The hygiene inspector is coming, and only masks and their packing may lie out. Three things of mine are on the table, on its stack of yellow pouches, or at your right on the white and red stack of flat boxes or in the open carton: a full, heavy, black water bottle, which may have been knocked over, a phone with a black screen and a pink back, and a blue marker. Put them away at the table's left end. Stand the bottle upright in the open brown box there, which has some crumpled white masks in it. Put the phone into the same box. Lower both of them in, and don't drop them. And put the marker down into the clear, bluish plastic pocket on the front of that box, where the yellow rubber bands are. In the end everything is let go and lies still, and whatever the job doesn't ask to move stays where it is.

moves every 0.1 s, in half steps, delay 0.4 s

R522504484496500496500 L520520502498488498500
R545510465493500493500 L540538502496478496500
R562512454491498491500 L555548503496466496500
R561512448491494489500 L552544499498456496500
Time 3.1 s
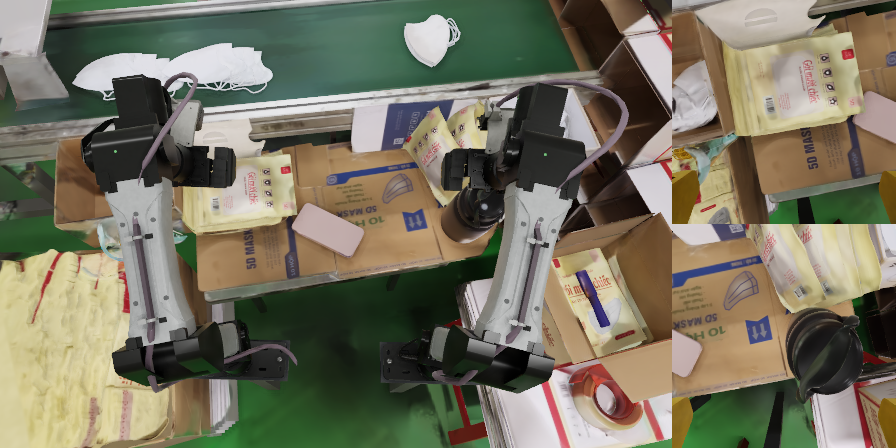C566 R563667348500589545600501498094 L441665350500588547600501497094

R559506448493492489500 L546542499500450496500
R557506446493490489500 L542542500500446496500
R555506446493488489500 L542542502502446496500
R555506446491488489500 L543544506502446496500
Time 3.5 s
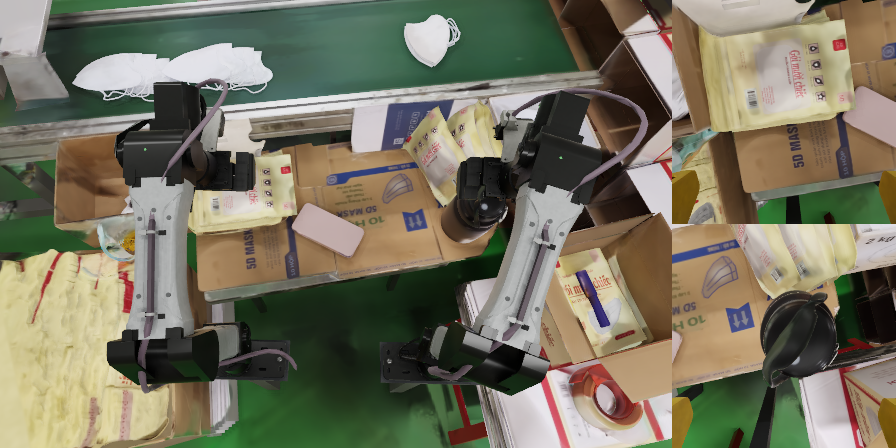C566 R573670342505592539600497494094 L451674351498591541600500503094

R553506448489488489479 L543550510500446496500
R555506450489488489479 L543554510498446496500
R559510450485488489486 L545554510498446496500
R563512449483490490495 L547552511500446496500
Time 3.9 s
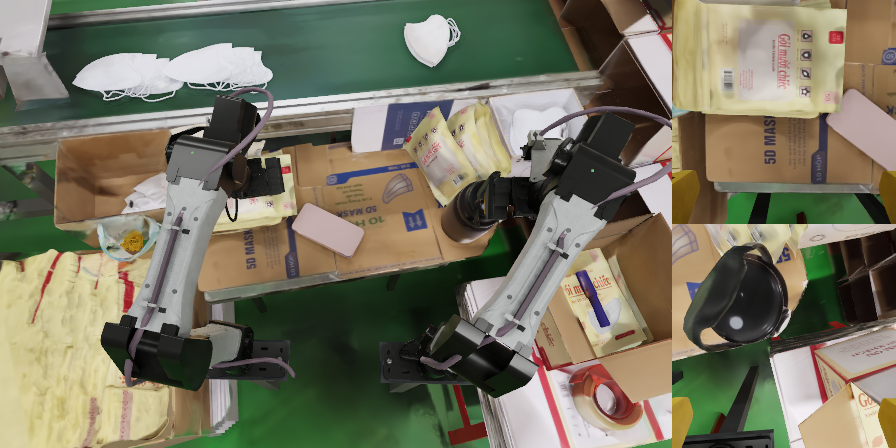C566 R585672333510594533600492494094 L460683350492592538597500523094

R565512449483490490493 L549552511502448496500
R567508449483492488495 L551552511502448496500
R567506447481492488493 L551552511502448496500
R569504449481492488495 L551552511502450496500
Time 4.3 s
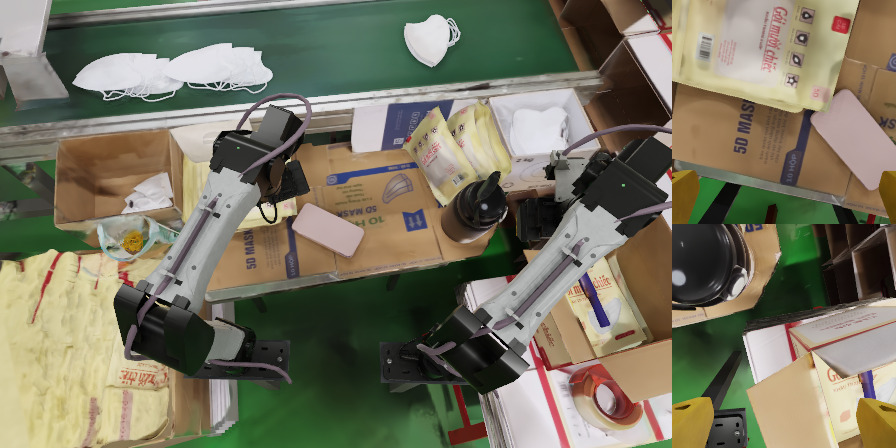C566 R594674325513595527599488496070 L469692351485594530590500543094

R573500448481492488494 L554550513502450496500
R575496448481492488495 L556548515502452496500
R575494448481492488493 L560544518503452494500
R575496446481492488495 L567538523507452491500
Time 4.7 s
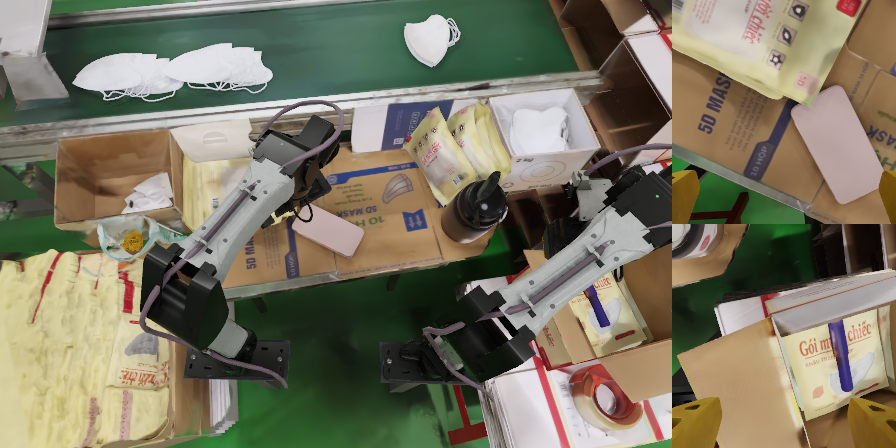C566 R605678316514597518599486499061 L478703352480595523579502561094

R575496446481492488494 L571538523507452489500
R579494446481492488495 L574542519505454489500
R557490464487494487500 L566546514503462490500
R536486480493494489500 L556544513505470489500
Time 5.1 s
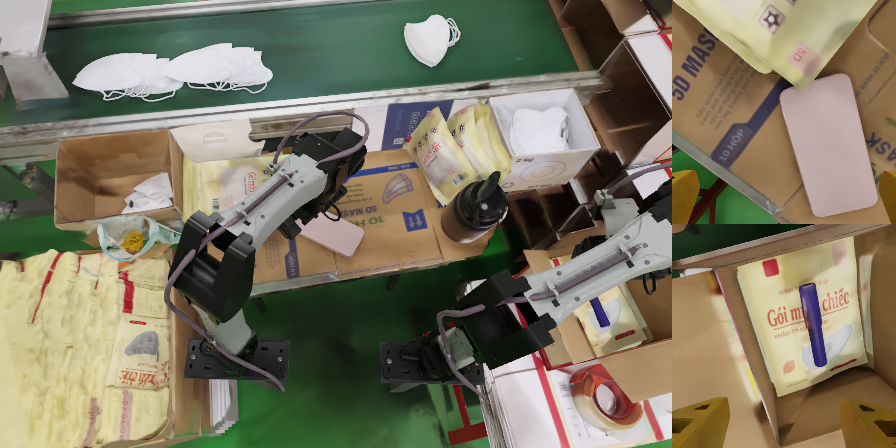C566 R615681308515598509599485501053 L486713352475596514565506576094

R517482492497496490500 L545536510505478489500
R516480494499498492500 L533520509505484491500
R516482496499500492500 L522518504503490494500
R514482497499500492500 L518522502502494496500
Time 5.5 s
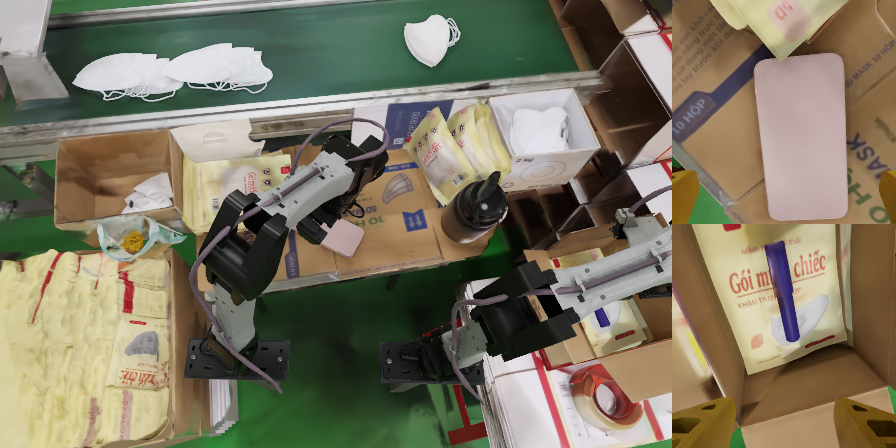C566 R623682302517599501598483505049 L494723353474596509550505586094

R510488497 L514526499
R506492497 L509530493
R504496498 L507528493
L510526495
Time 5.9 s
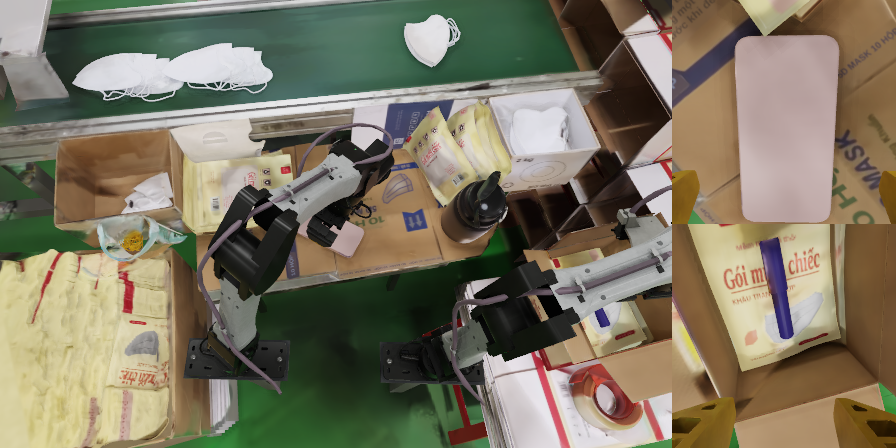C566 R624681302519598502598481506049 L497725355476597511545501589094

L509526493
L507526493
L507520493
L507514493
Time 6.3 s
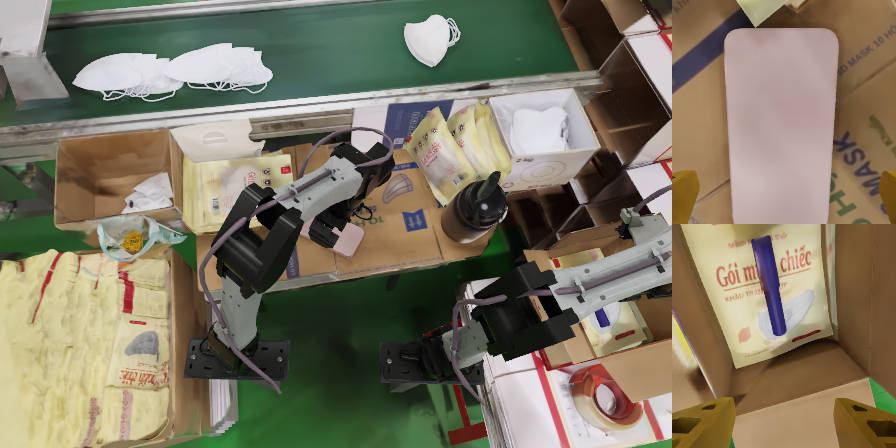C566 R625680302520598501598480506049 L498729355476597510545501589094

L508510495
L508508495
L508508495
L508508495
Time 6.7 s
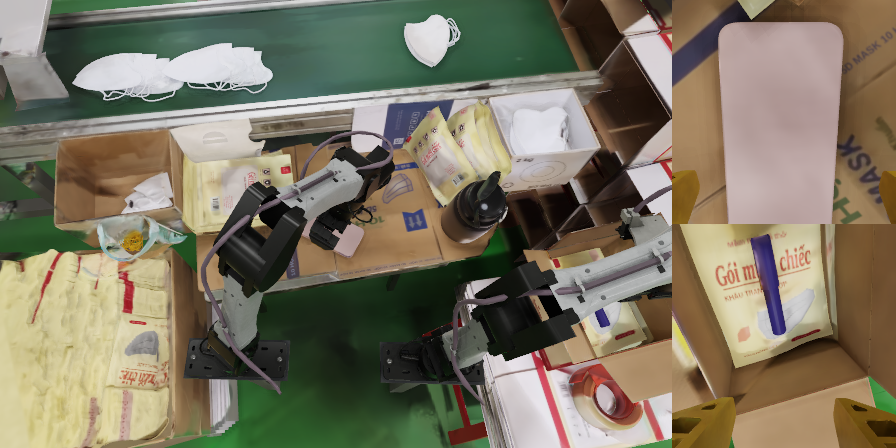C566 R625680302520598501598480506049 L498731355476597510545502589094

L506508495
L504506498
hold
hold
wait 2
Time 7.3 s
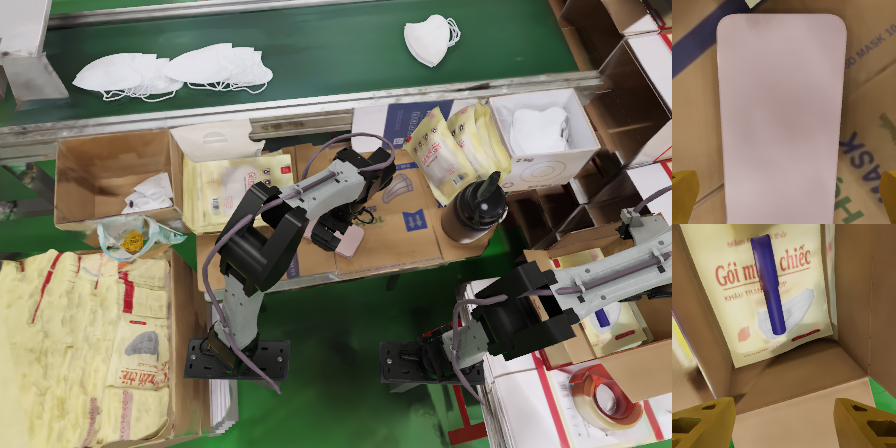C566 R625680302520598501598480506049 L499732354476597509544502590094

R503526494500494504500 L505514493500504500500
R507552487501488508500 L509528487502504498500
R507578485501482512500 L508536483500506498500
R499590486502478518500 L506536483
R498588496504482516500 L505528489
R496588502503486512500 L501526494
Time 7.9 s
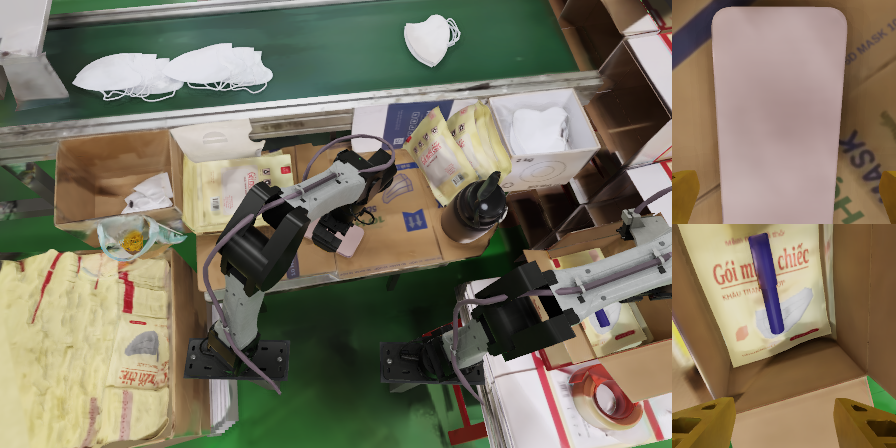C566 R627682300521598501597479507049 L500734354477597511545501589094

R491566507503490510500 L500514498
R488562505503494510500 L498512498
R493556507505496508500 L498512500
R490560505505498508500 L498514500
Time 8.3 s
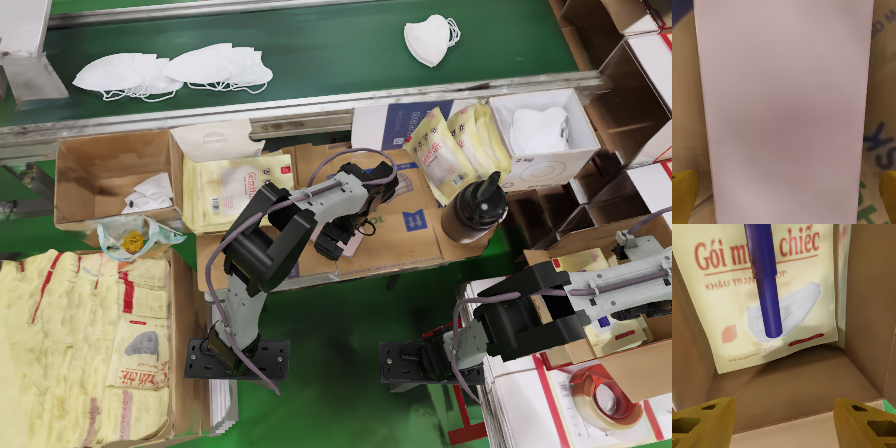C566 R630694298518598501597482514049 L501740352478597511547501588094

R486548505503498510500 L498510498
R486544505503498510500 L498510498
R489542507505498508500 L496508498
R489544507503498508500 L496508498
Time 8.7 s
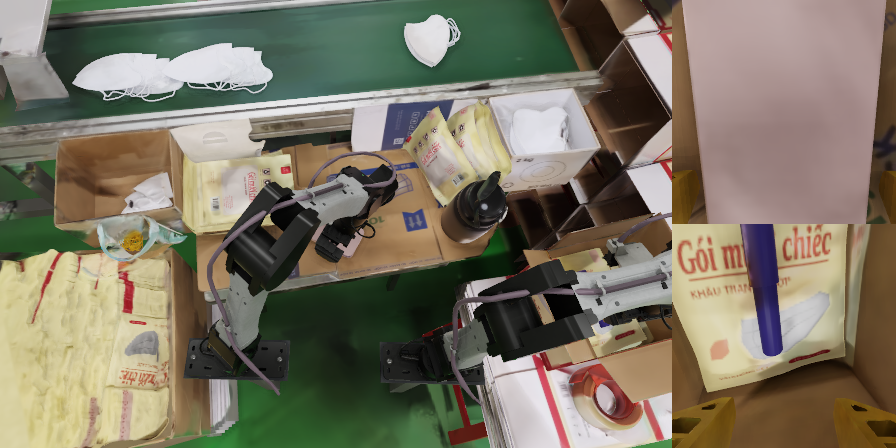C566 R631701298517598502597483516049 L501741352478597511547500588094

R486542505503498510500 L496508496
R486540505503498508500 L496508498
R486540505503498508500 L496508498
R486542505503498508500 L496508496
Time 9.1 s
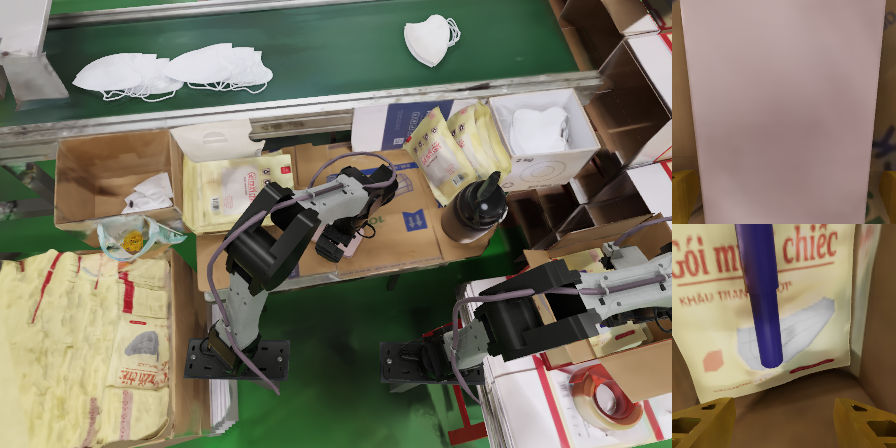C566 R631704298517599502597483516049 L501742352479597511546500589094

R486536505503498508500 L496508496
R484530504503498510500 L496508496
R484524504503498508500 L496508496
R484522506503498508500 L496508496
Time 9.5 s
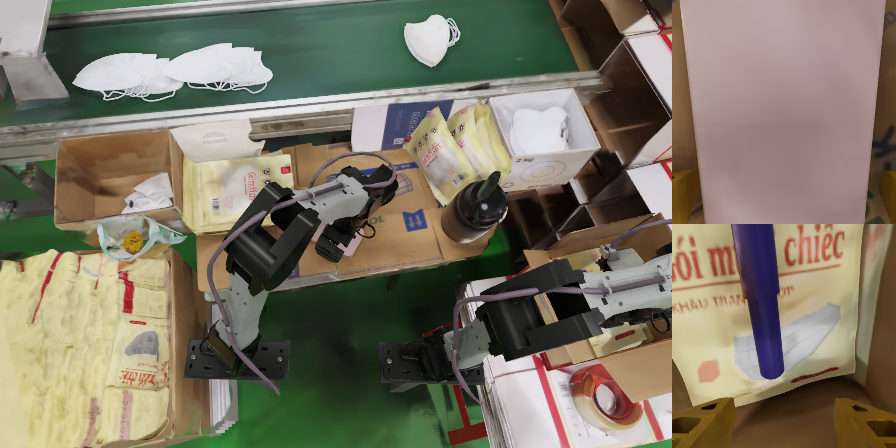C566 R632707298517599502597483516049 L501742352479597511546500589094

R484522506503498508500 L496508498
R484522506505498508500 L496508498
R488518505505498506500 L496508498
R492512505 L496508496
